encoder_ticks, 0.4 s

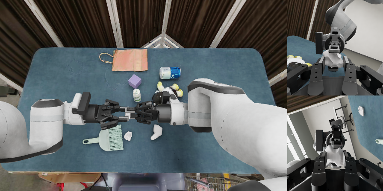R joints 11 16 -6 -143 94 89 -95, 405 40 212, -4 100 1, -32 -1 -95, 32. L joints 4 13 6 -146 -83 88 94, 402 62 209, 4 -100 -3, -94 -4 35, 36. Camera 225 -20 849, 38 2 -93, 4 -100 0
2174,2230,1979,426,3115,3065,967,32,2094,2199,2114,388,1105,3044,3117,36

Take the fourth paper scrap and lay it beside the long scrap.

2174,2232,1978,428,3115,3060,968,0,2093,2200,2114,389,1105,3043,3118,66
